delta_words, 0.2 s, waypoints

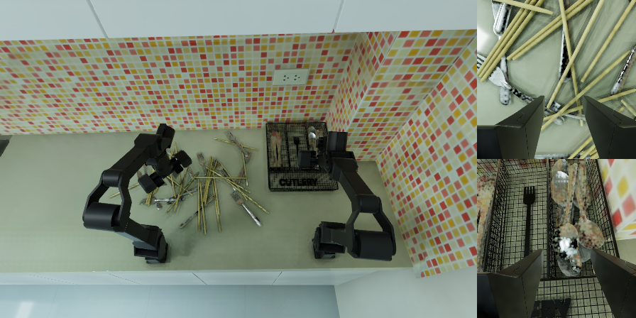R 284 809 511, 3 77 63, 100 3 -8, 45. L -277 823 434, -5 100 4, 75 1 66, 36. Camera 896, -2 84 53, 100 3 0

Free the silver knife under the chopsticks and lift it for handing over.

R left 4 up 4 near 11 tipaway 0 open 1 L close 1
